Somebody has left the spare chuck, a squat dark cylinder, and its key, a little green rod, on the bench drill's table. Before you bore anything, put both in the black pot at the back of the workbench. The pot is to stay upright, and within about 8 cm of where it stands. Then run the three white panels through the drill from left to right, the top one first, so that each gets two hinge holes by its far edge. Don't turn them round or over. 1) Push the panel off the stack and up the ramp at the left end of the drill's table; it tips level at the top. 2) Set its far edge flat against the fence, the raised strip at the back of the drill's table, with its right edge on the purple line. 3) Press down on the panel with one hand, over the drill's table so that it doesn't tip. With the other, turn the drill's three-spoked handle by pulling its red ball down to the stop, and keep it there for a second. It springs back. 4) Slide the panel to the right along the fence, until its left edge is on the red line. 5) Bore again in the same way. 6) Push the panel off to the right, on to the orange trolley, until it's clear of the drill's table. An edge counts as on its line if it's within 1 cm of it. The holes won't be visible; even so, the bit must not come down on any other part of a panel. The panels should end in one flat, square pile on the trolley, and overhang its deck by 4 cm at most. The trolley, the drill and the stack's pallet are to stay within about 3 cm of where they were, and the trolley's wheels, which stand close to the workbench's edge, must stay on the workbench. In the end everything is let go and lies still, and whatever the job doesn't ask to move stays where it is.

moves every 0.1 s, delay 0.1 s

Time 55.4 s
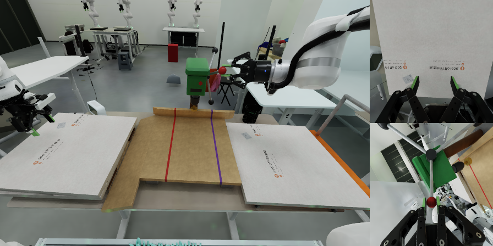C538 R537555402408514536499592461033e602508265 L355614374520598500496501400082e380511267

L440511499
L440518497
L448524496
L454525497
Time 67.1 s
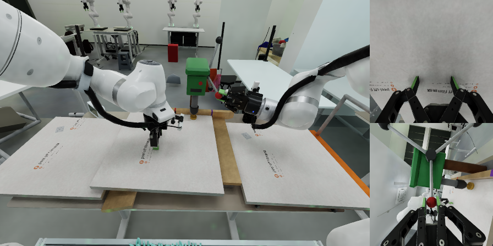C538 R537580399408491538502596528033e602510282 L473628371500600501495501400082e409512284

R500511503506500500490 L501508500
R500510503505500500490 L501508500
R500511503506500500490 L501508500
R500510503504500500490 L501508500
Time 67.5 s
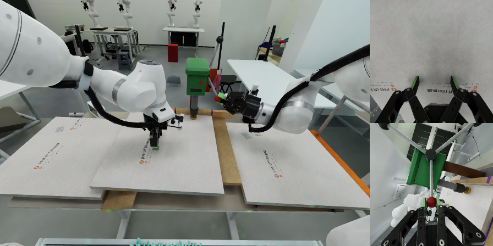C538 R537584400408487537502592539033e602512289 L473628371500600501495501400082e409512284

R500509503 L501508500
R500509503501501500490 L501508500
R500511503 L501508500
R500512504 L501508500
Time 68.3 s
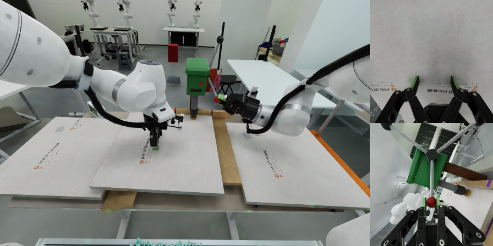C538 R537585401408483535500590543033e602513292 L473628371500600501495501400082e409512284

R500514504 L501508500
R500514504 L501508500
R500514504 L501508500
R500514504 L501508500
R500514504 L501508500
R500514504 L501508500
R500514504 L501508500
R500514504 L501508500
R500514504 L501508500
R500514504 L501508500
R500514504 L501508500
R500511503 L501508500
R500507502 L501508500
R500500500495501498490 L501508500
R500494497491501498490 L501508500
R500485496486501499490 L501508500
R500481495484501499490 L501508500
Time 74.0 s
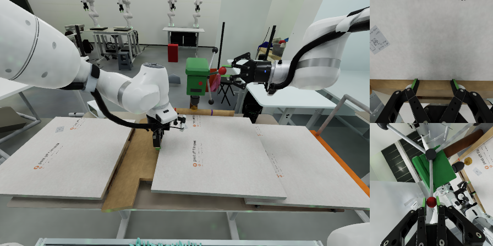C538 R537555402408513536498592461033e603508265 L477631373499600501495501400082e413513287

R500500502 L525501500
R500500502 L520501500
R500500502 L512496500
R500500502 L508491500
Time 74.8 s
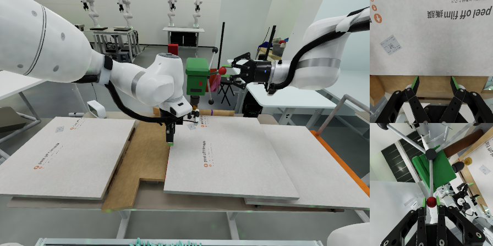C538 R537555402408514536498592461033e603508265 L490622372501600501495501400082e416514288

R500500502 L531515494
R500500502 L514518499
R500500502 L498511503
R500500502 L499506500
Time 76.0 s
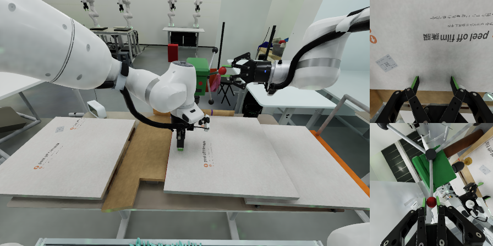C538 R537555402408514536498592461033e603508265 L499628370500600501495501400082e422516291

R500500502 L500508500
R500500502 L500508500
R500500502 L500508500
R500500502 L500508500
R500500502 L500508500
R500500502 L500508500
R500505500503501500490 L500508500
R500509498507501500490 L500508500
R500516495513501500490 L500508500
R500520494516501500490 L500508500
R500524495518501500490 L500508500
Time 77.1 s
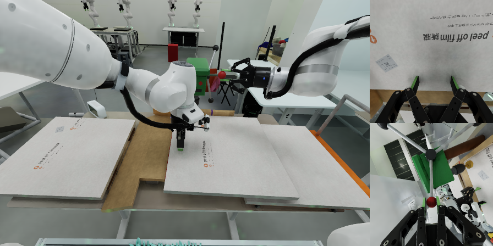C538 R537560400408510538499597474033e603508266 L499628370500600501495501400082e422516291

R500525496519501500490 L500508500
R500526497519501500490 L500508500
R500526499519501500490 L500508500
R500525501518500500490 L500508500
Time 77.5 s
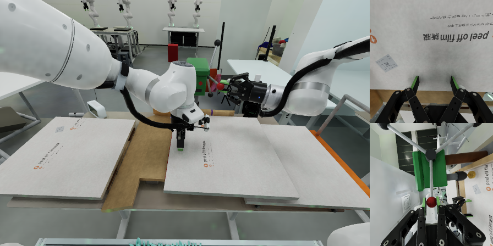C538 R537571398408500539501600502033e603509271 L499628370500600501495501400082e422516291

R500526502519500500490 L500508500
R500515502510500501490 L500508500
R500513503509500501490 L500508500
R500513503511501499490 L500508500
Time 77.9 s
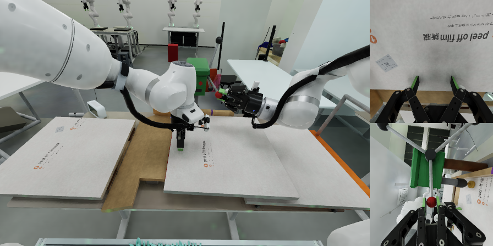C538 R537579399408492538501597524033e602510282 L499628370500600501495501400082e422516291

R500514503510501500490 L500508500
R500511503507500501490 L500508500
R500509503505500500490 L500508500
R500510503505500500490 L500508500
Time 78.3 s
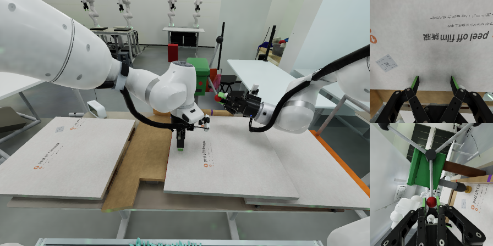C538 R537584400408487537502593536033e602511288 L499628370500600501495501400082e422516291

R500509503504500500490 L500508500
R500509503 L500508500
R500510503502500500490 L500508500
R500510503 L500508500
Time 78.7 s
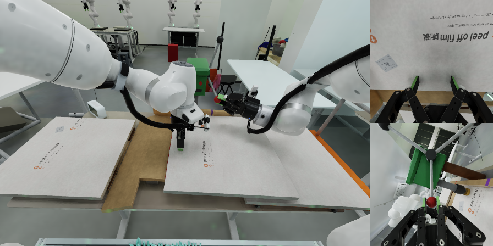C538 R537585400408484536501591542033e602513292 L499628370500600501495501400082e422516291

R500512504 L500508500
R500513504 L500508500
R500513504 L500508500
R500513504499501497490 L500508500
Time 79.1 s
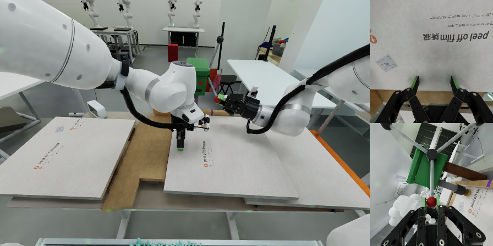C538 R537585400408483535499590543033e602513293 L499628370500600501495501400082e422516291

R500513504499502497490 L500508500
R500513504499502497490 L500508500
R500513504499502497490 L500508500
R500513504499502497490 L500508500
R500513504499502497490 L500508500
R500513504499502497490 L500508500
R500513504499502497490 L500508500
R500513504499502497490 L500508500
R500513504499502497490 L500508500
R500513504499502497490 L500508500
R500513504499502497490 L500508500
R500513504499502497490 L500508500
R500510503499502497490 L500508500
R500507502499502497490 L500508500
R500501500495502498490 L500508500
R500494498491501498490 L500508500
R500485496486501499490 L500508500
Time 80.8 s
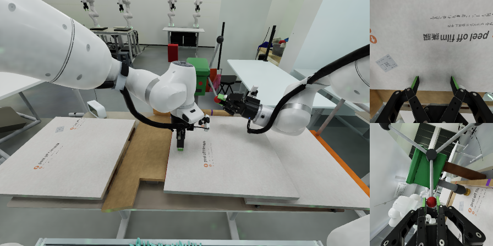C538 R537585400408485536500592540033e602512290 L499628370500600501495501400082e422516291

R500481496483501499490 L500508500
R500478497481501499490 L498496500499500497500
R500478498481501500490 L496483500499500493500
R500477501481501500490 L475482500499500491500
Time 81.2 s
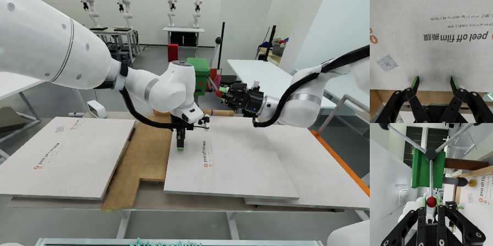C538 R537576398408494538500599516033e602509278 L499627370503600500495500400082e420516290

R500476502481501500490 L455489499499500492500
R500476504481500500490 L456508500499500492500
R500478506482500500490 L470514500500500491500
R500480507483500500490 L490520498499500491500
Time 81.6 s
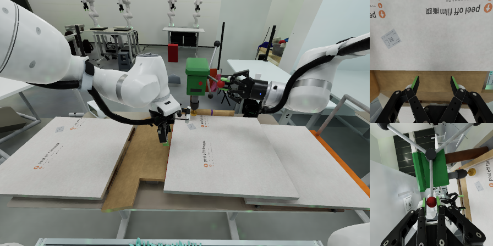C538 R537566399408503539499599489033e603508268 L484623371514599500496500400082e410512284

R500480508484501500490 L499522499499500490500
R500484508486501500490 L510516500500501493500
R500486508488501500490 L513510500500500496500
R500491507491501500490 L515503499
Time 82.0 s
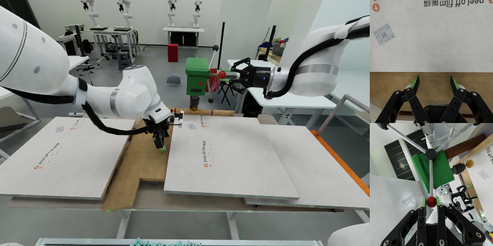C538 R537558401408511537498595468033e603508265 L484630371525597499495500400082e409512285

R500493506493501500490 L514501500
R500498504497501499490 L514502501
R500500503 L515502500
R500501502 L522501499
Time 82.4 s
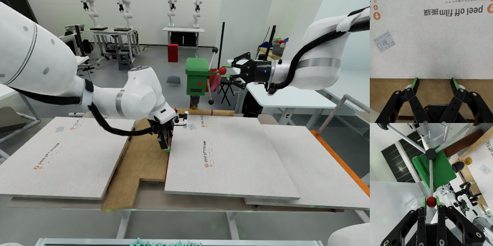C538 R537555402408514536498592461033e603508265 L488631371526597499495500400082e412512286

R500501502 L527501499
R500501502 L530501500
R500501502 L530501500
R500501502 L524500500
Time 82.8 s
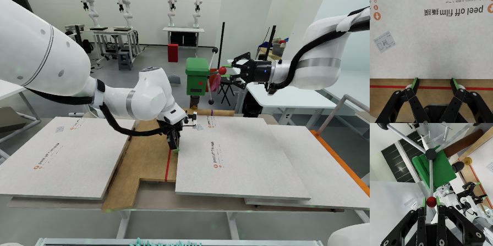C538 R537555402408514536498592461033e603508265 L498631370526597499496500400082e416514288

R500501502 L518499500
R500501502 L515499500
R500501502 L516500500
R500501502 L519501499
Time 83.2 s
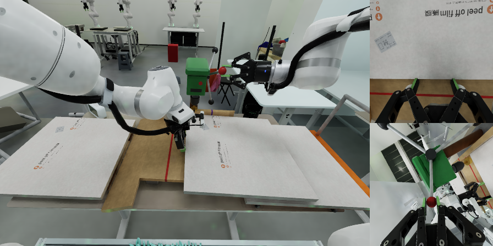C538 R537555402408514536498592461033e603508265 L504630370526597499496500400082e419515290

R500501502 L519501499
R500501502 L522501499
R500501502 L526502499
R500501502 L530503498
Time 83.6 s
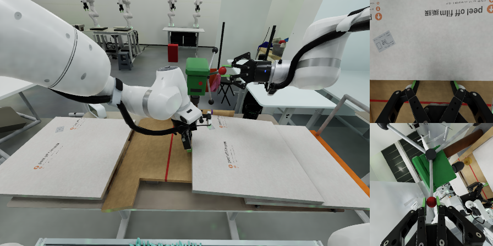C538 R537555402408514536498592461033e603508265 L511629369526597499496500400082e422517291

R500501502 L531503498
R500501502 L529502499
R500501502 L529502500
R500501502 L529502499
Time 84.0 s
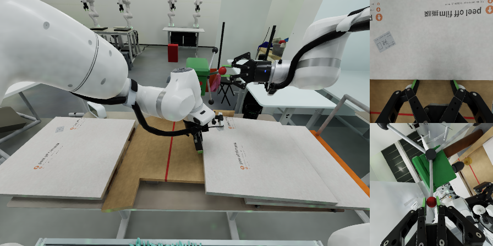C538 R537555402408514536498592461033e603508265 L523630369526597499496500400082e428520294

R500501502 L530503499
R500501502 L530502499
R500501502 L530502499
R500501502 L530502499
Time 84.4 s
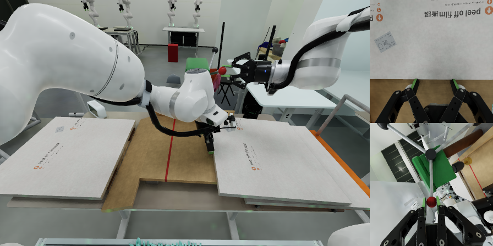C538 R537555402408514536498592461033e603508265 L534630368526597499496500400082e434524296

R500501502 L530503499
R500501502 L530502499e514515511
R500501502 L530503499e514515511
R500501502 L533502499
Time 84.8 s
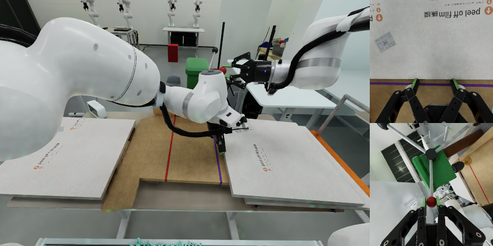C538 R537555402408514536498592461033e603508265 L545631367526597499496500400082e440529299

R500501502 L536502498
R500501502 L537493497
R500501502 L533485497
R500501502 L507469500
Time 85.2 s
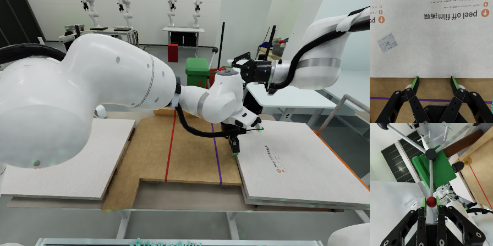C538 R537555402408514536498592461033e603508265 L558629366526596499496500400082e446534301

R500501502 L482462502
R500501502 L473467502
R500501502 L480478498
R500501502 L494497498
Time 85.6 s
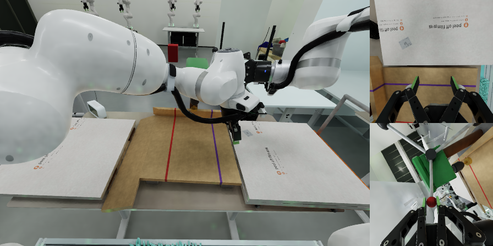C538 R537555402408514536498592461033e603508265 L554614367526597499496500400082e442530299

R500501502 L498502500
R500501502 L499502500
R500501502 L500502499
R500501502 L500502499
R500501502 L500502499
R500501502
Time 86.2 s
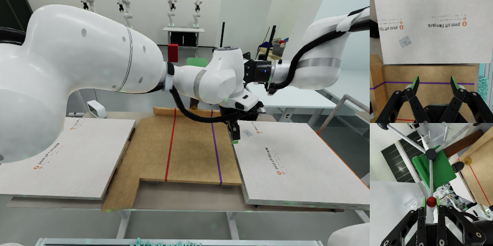C538 R537555402408514536498592461033e603508265 L553613367526597499496500400082e441529298

R500501502
R500501502
R500501502 L485501501
R500501502 L470501501
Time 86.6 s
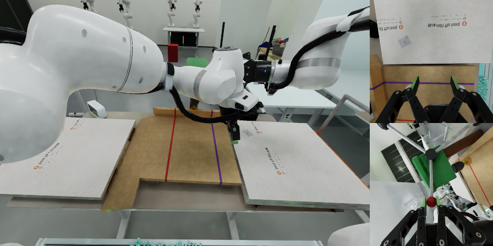C538 R537555402408514536498592461033e603508265 L552614367526597499496500400082e440528298

R500501502 L453500501
R500501502 L448500499
R500501502 L441502499
R500501502 L437502499
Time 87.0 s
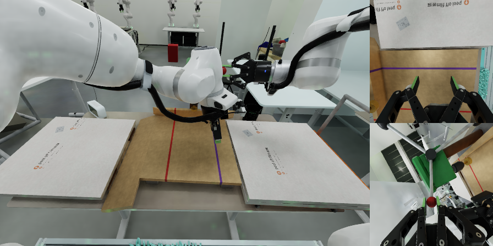C538 R537555402408514536498592461033e603508265 L533614368525597499496500400082e429520293

R500501502 L434502499
R500501502 L435501499
R500501502 L436502499
R500501502 L435502499
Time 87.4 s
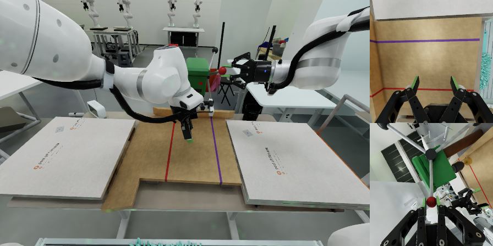C538 R537555402408514536498592461033e603508265 L506615368526597499496500400082e414513285

R500501502 L435502499
R500501502 L436502500
R500501502 L436501500
R500501502 L435501499
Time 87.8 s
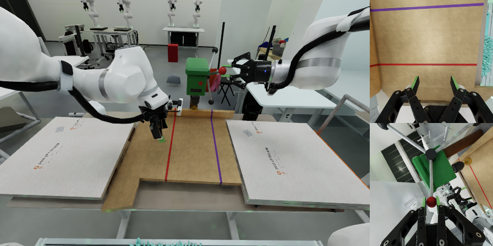C538 R537555402408514536498592461033e603508265 L479615369526597499496500400082e401510277

R500501502 L434501499
R500501502 L435501500
R500501502 L435502500
R500501502 L435502500
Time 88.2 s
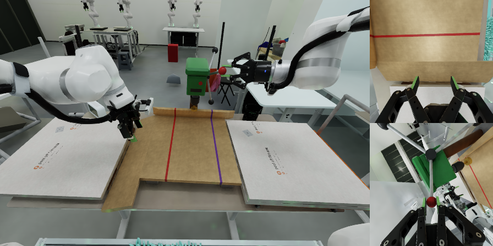C538 R537555402408514536498592461033e603508265 L451616370526596499496500400082e391509268

R500501502 L435501499
R500501502 L435501499
R500501502 L435501500
R500501502 L435502500
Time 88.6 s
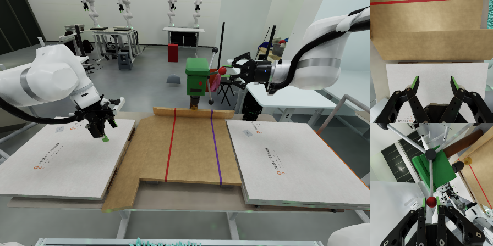C538 R537555402408514536498592461033e603508265 L424617370527596499496500400082e385510262

R500501502 L435501500
R500501502 L436500500
R500501502 L435500501
R500501502 L435501501
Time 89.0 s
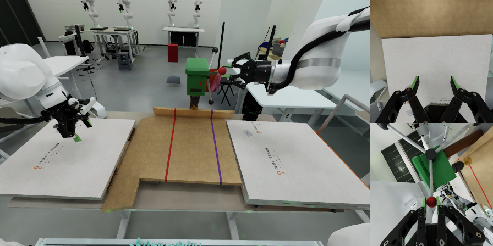C538 R537555402408514536498592461033e603508265 L396617371527596499496500400082e382511260

R500501502 L435502502
R500501502 L435502502
R500501502 L435501502
R500501502 L435501502
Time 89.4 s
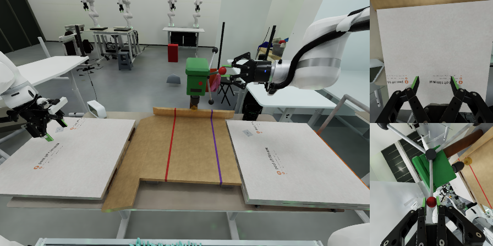C538 R537555402408514536498592461033e603508265 L369618371526596500496501400082e381511264

R500501502 L436502501
R500501502 L436505501
R500501502 L437512499
R500501502 L439517498
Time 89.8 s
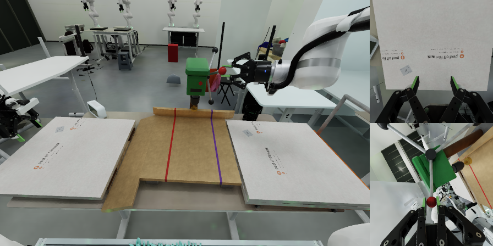C538 R537555402408514536498592461033e603508265 L342620371526597499496500400082e383511277

R500501502 L446523496
R500501502 L452524495
R500501502 L466519496
R500501502 L476513497e492510520
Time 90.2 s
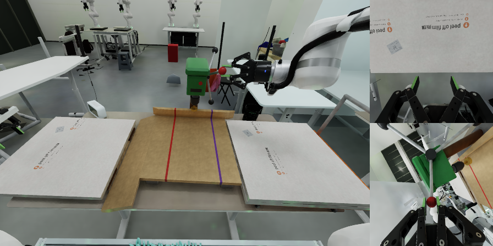C538 R537555402408514536498592461033e603508265 L320629369525597499496500400082e387516297

R500501502 L491504500e492503504
R500501502 L496501499
R500501502
R500501502
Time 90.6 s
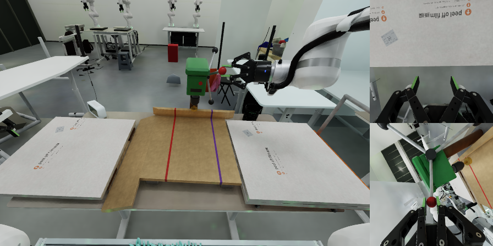C538 R537555402408514536498592461033e603508265 L315632369526597499496500400082e385518302

R500501502
R500501502
R500501502
R500501502
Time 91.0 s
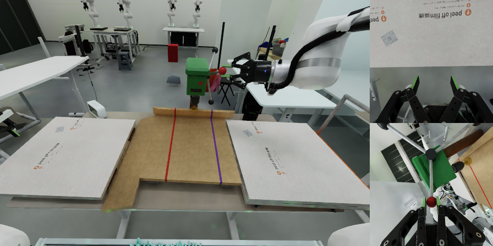C538 R537555402408514536498592461033e603508265 L315632369526597499496500400082e385518302

R500501502
R500501502 L504514501
R500501502 L507529502
R500501502 L508534502
R500501502 L507526502
R500501502 L509509501e496497494
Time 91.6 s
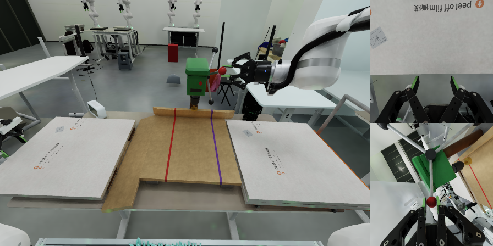C538 R537555402408514536498592461033e603508265 L318642369526597498496499400082e386520305

R500501502 L512502500e496494487
R500501502 L513499499
R500501502 L515500499
R500501502 L519502500
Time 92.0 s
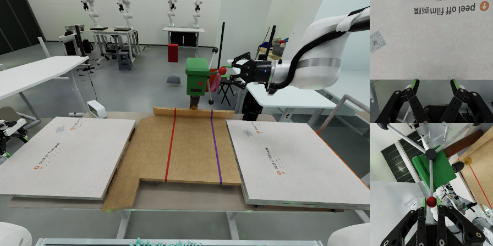C538 R537555402408514536498592461033e603508265 L322643369525597499496500400082e385518302

R500501502 L520502500
R500501502 L518501499
R500501502 L518501499
R500501502 L520501500
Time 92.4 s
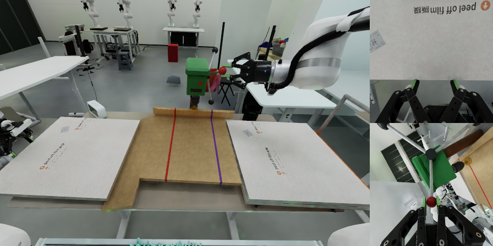C538 R537555402408514536498592461033e603508265 L327643369525597499496500400082e386517299

R500501502 L523501500
R500501502 L523501501
R500501502 L522500500
R500501502 L523500500
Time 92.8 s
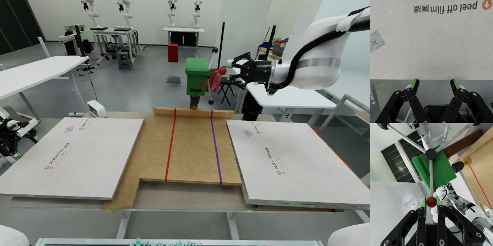C538 R537555402408514536498592461033e603508265 L333643369525597499495500400082e387515296

R500501502 L523500500
R500501502 L523500501
R500501502 L523499501
R500501502 L523499501
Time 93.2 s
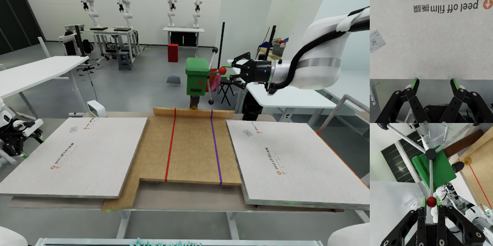C538 R537555402408514536498592461033e603508265 L338643369525597499496500400082e387514292

R500501502 L523498501
R500501502 L523498501
R500501502 L523498501
R500501502 L523499501
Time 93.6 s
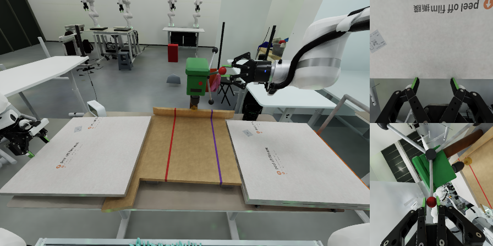C538 R537555402408514536498592461033e603508265 L344642370525597499496500400082e387513289

R500501502 L523499501
R500501502 L524500501
R500501502 L524500501
R500501502 L527500501
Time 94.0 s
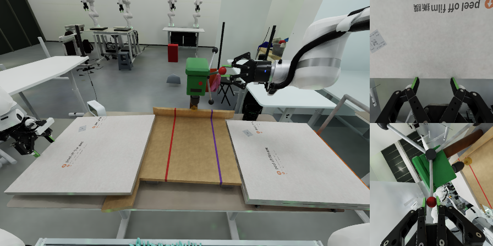C538 R537555402408514536498592461033e603508265 L350641370525597499496500400082e387512286

R500501502 L530500501
R500501502 L533501501
R500501502 L532501501
R500501502 L532501501
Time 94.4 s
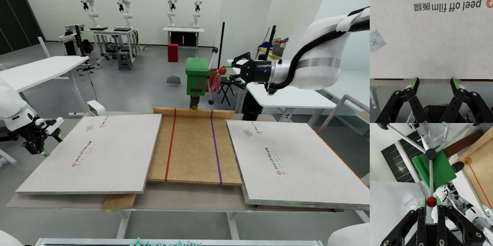C538 R537555402408514536498592461033e603508265 L360641371525597499496500400082e387511282

R500501502 L533500501
R500501502 L533501501
R500501502 L533501501
R500501502 L533500501
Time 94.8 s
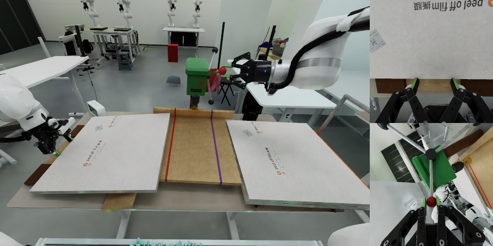C538 R537555402408514536498592461033e603508265 L371641371525597499496500400082e388511279

R500501502 L534500501
R500501502 L534500501
R500501502 L534501501
R500501502 L534501501
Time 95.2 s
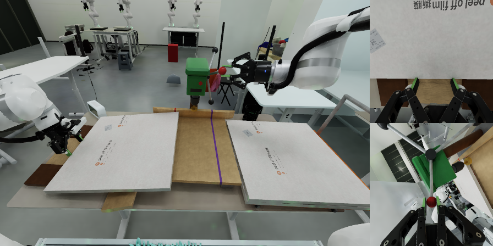C538 R537555402408514536498592461033e603508265 L383641372525597499495500400082e389510277

R500501502 L534500501
R500501502 L534499501
R500501502 L535499501
R500501502 L534500501
